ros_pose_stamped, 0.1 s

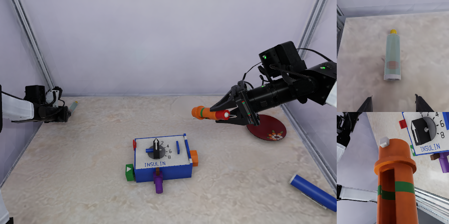R 264 -115 296, 13 84 -53, -27 -49 -83, 32. L 562 468 47, 76 -4 -65, -5 -100 0, 46. Camera -169 10 665, 77 0 -64, 0 -100 0
right_pose: {position: {x: 0.2643, y: -0.1152, z: 0.2956}, orientation: {x: -0.863, y: 0.152, z: 0.011, w: 0.482}}
right_gripper: {position: 0.0317}
left_pose: {position: {x: 0.5616, y: 0.4679, z: 0.0470}, orientation: {x: 0.907, y: -0.023, z: 0.420, w: 0.012}}
left_gripper: {position: 0.0459}

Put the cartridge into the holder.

right_pose: {position: {x: 0.2645, y: -0.1151, z: 0.2954}, orientation: {x: -0.863, y: 0.151, z: 0.011, w: 0.483}}
right_gripper: {position: 0.0000}
left_pose: {position: {x: 0.5844, y: 0.4683, z: 0.0313}, orientation: {x: 0.907, y: -0.036, z: 0.419, w: 0.013}}
left_gripper: {position: 0.0469}
